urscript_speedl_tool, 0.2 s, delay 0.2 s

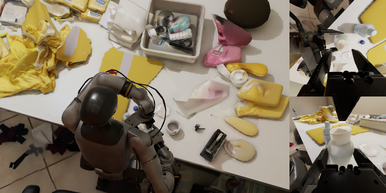R 5 1498 579, -50 25 83, 86 -1 52, 60. L 2 1417 577, -1 100 1, -54 -1 84, 49. Camera 1559, 0 90 44, 100 0 0

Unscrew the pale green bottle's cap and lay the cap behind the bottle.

speedl(in_tool([0.000, 0.000, 0.000, 0.00, 0.00, 0.00]), a=5) # right
rq_move(118) # right
speedl(in_tool([-0.010, 0.005, 0.067, 0.03, 0.00, 0.64]), a=5) # left
rq_move(101) # left
